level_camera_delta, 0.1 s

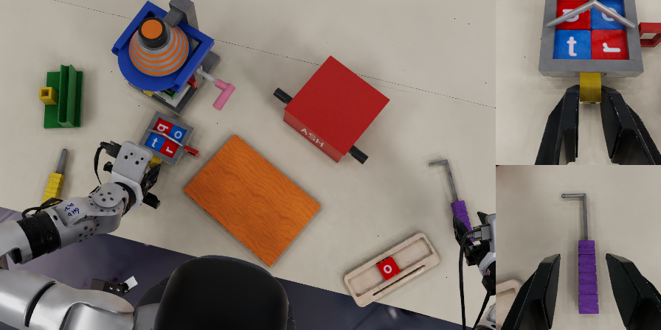R 371 860 113, -14 60 78, 98 0 18, 39. L -171 895 215, 31 70 64, 90 -1 -43, 16. Camera 911, 0 97 23, 100 0 0

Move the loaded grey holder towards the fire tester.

R507510498500502500501 L500500500500500500484
